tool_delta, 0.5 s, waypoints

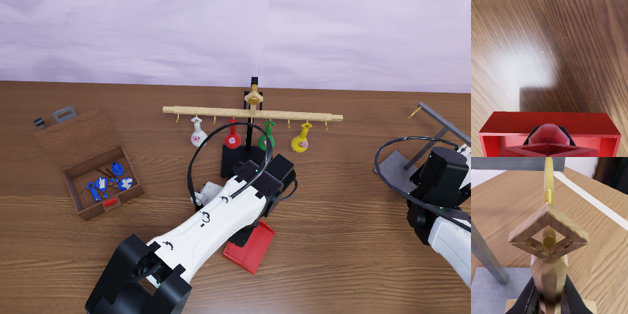R 492 681 331, 70 45 55, 63 -4 -77, 14. L 7 742 225, -19 98 6, 47 4 88, 14. Camera 849, 2 88 47, 100 -2 0

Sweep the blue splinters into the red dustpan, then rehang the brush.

R500500500500500500486 L435516509497488510486
